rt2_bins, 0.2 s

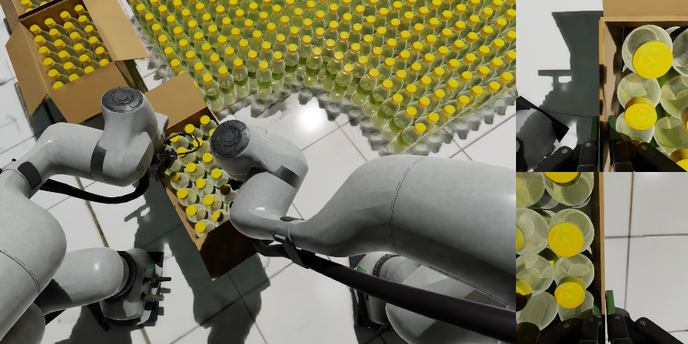R 264 -5 173, 7 -7 -100, 55 -83 9, 9. L 275 276 172, -14 18 -97, 57 -79 -23, 14. Camera 59 -45 929, 28 4 -96, 1 -100 -4

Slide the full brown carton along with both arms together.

0 129 131 128 129 128 129 254 128 132 128 128 128 129 255
